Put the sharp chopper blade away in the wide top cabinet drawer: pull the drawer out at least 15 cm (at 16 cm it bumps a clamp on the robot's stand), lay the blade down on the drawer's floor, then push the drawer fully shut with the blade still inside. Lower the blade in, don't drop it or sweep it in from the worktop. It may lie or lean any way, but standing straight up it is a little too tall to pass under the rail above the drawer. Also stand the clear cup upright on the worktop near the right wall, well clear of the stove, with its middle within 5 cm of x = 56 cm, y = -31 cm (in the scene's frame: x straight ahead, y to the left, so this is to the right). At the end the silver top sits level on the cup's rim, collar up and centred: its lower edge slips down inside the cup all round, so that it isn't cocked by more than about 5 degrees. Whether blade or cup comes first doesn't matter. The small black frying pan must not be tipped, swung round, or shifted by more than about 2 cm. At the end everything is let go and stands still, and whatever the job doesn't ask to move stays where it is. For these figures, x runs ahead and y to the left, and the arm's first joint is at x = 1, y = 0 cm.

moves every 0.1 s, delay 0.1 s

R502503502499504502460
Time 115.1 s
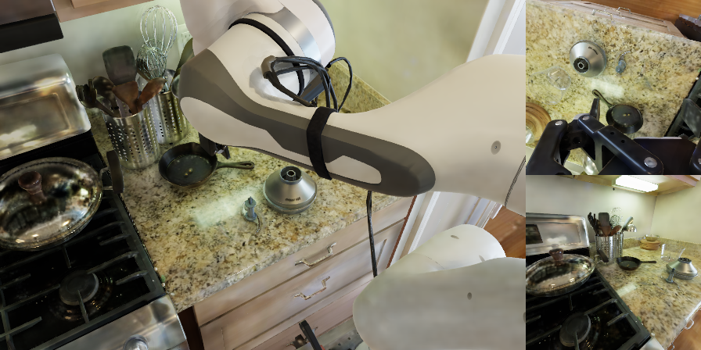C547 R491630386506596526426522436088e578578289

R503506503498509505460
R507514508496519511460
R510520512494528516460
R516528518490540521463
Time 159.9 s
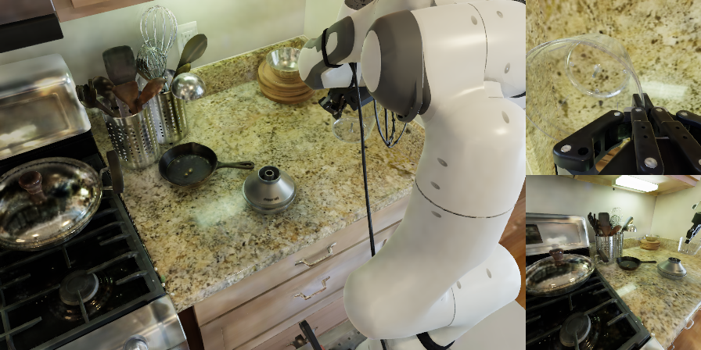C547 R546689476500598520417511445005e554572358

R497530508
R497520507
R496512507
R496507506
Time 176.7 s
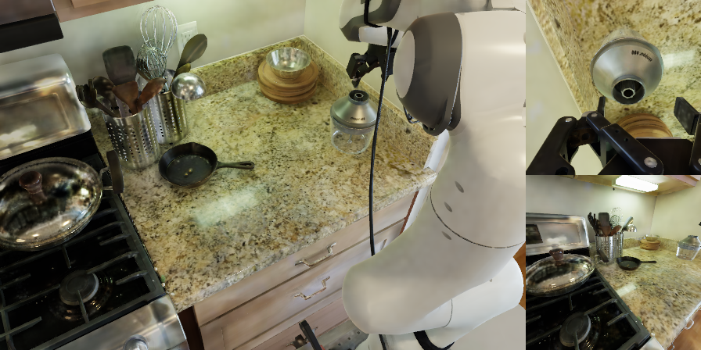C547 R563664476492596527405500469076e560568345

hold
R498500501
R498501501
R499501501
hold
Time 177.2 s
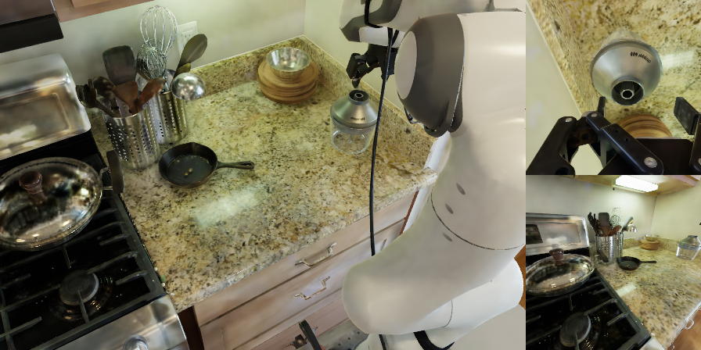C547 R563664475492596526405500470076e560568344

hold
hold
hold
hold
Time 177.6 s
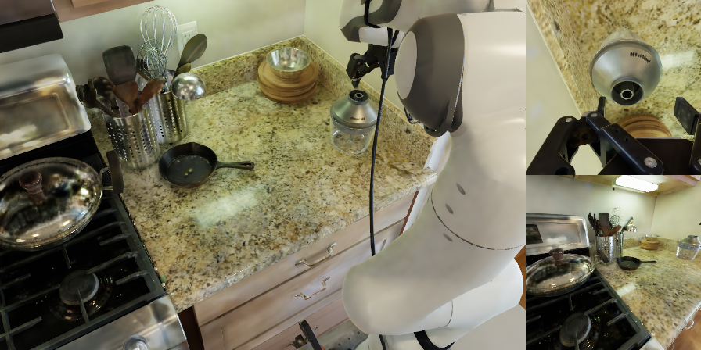C547 R563664475492596526405500470076e560568344

hold
hold
hold
hold
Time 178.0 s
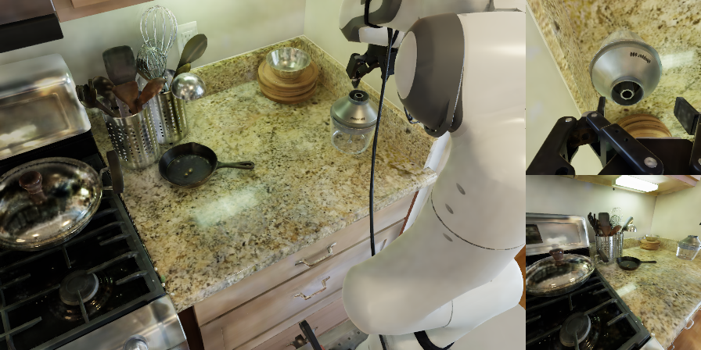C547 R563664475492596526405500470076e560568344

hold
hold
hold
hold
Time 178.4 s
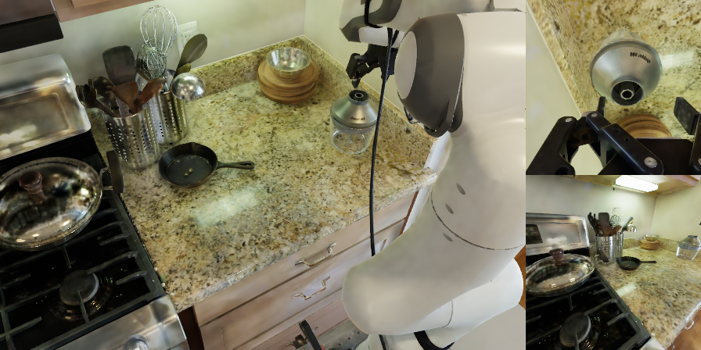C547 R563664475492596526405500470076e560568344

done
